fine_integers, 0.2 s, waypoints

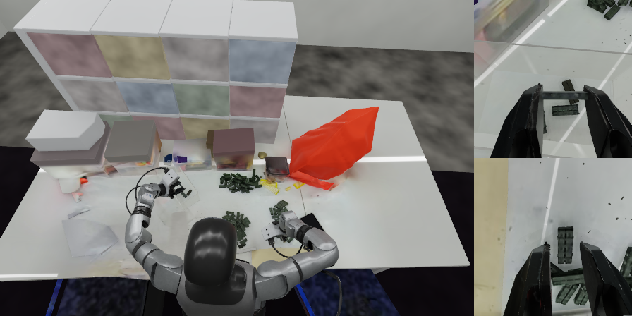R 229 -218 12, -1 1 -100, 94 34 -1, 23. L 389 220 76, 55 -53 -65, -69 -72 0, 32. Camera -110 -48 1073, 55 3 -83, 7 -100 1
22859,-21772,1236,-17975,-25635,13,2310,38939,21995,7608,24089,-9697,11145,3212

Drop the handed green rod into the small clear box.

22871,-21669,1142,-17988,-25636,10,0,38768,21881,7324,24116,-9669,11042,4616
